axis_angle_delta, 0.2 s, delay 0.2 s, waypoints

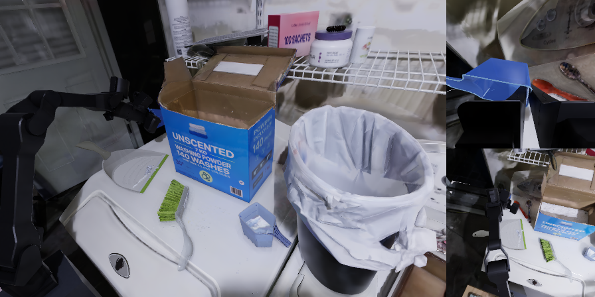R 555 209 95, 80 -6 -60, -16 -98 -12, 1. Camera 106 -514 487, 63 54 -57, 61 -79 -7

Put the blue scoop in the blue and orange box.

position: -0.3 -0.3 1.0; rotation: -0.14 -0.87 -0.47 0.7; gripper: 0.0
